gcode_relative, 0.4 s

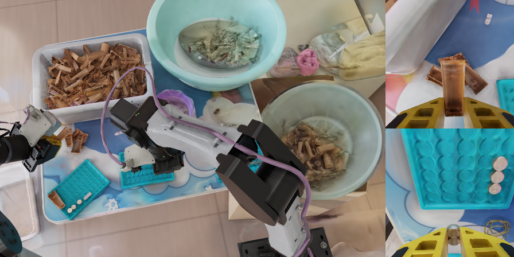R 254 -6 49, -2 -12 -99, 100 2 -2, 10. L 348 268 68, 35 -53 -77, -83 -55 0, 16. Camera -1 -12 857, 38 -7 -92, -18 -98 0

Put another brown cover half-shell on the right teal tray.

T1 G91 G1 X-17.7 Y-40.1 Z2.1 A0.2 B0.3 C-2.0 S3.2
T2 G91 G1 X0.0 Y0.0 Z0.0 A0.0 B0.0 C0.0 S10.3
